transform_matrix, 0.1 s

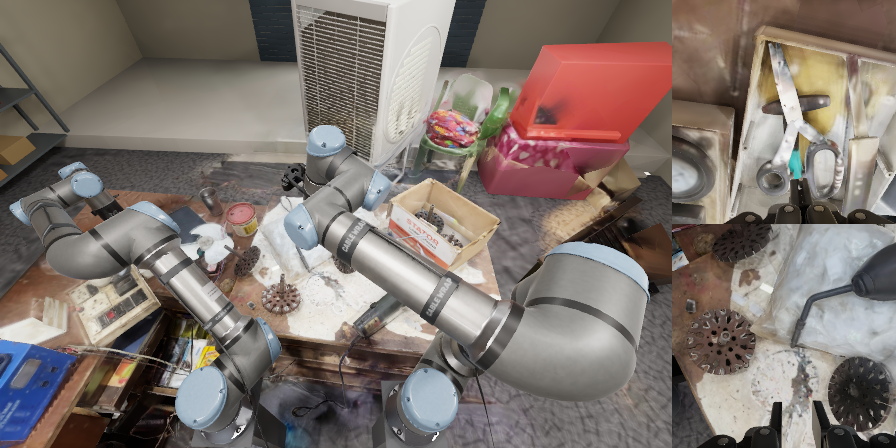R 406 18 330, 10 15 -98, 82 -58 0, 23. L 559 749 74, -21 -29 -93, 82 -57 -1, 2. Camera -126 -59 955, 65 2 -76, 1 -100 -1
right matrix: 0.566 0.818 0.104 0.406 0.803 -0.575 0.155 0.018 0.187 -0.004 -0.982 0.330; gripper: 0.023
left matrix: 0.534 0.820 -0.208 0.559 0.767 -0.573 -0.288 0.749 -0.355 -0.006 -0.935 0.074; gripper: 0.002

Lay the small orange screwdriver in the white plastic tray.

right matrix: 0.565 0.818 0.104 0.406 0.803 -0.575 0.155 0.018 0.187 -0.004 -0.982 0.330
left matrix: 0.532 0.820 -0.212 0.556 0.767 -0.573 -0.288 0.755 -0.358 -0.009 -0.934 0.070; gripper: 0.000
